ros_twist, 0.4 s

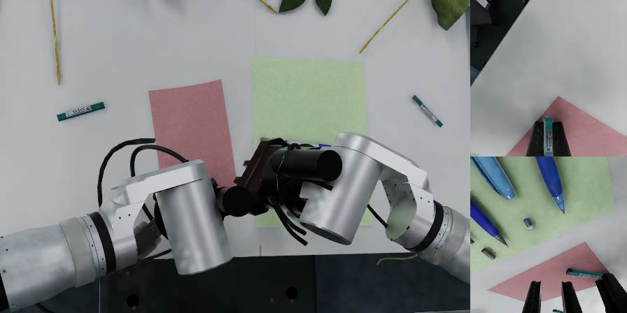R 232 30 55, 14 26 -95, -88 48 0, 21. L 182 119 20, 7 -8 -99, 73 68 0, 8. Camera 142 201 860, 14 -19 -97, -1 -98 19

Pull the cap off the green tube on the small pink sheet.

right_twist: {linear: {x: 0.000, y: 0.000, z: 0.000}, angular: {x: 0.00, y: 0.00, z: 0.00}}
right_gripper: {position: 0.022}
left_twist: {linear: {x: 0.008, y: 0.003, z: 0.036}, angular: {x: -0.01, y: -0.01, z: 0.00}}
left_gripper: {position: 0.000}
